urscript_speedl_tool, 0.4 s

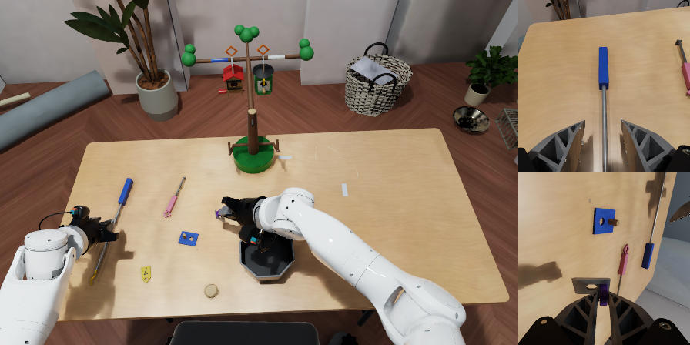R -106 893 489, -71 63 33, -65 -76 4, 7. L -421 924 481, 11 69 71, 99 0 -15, 31. Camera 974, -1 82 57, 100 1 0

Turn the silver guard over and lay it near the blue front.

speedl(in_tool([-0.027, -0.017, 0.034, 0.33, -0.14, -0.60]), a=5) # right
rq_move(255) # right
speedl(in_tool([0.000, 0.000, 0.000, 0.00, 0.00, 0.00]), a=5) # left
rq_move(158) # left
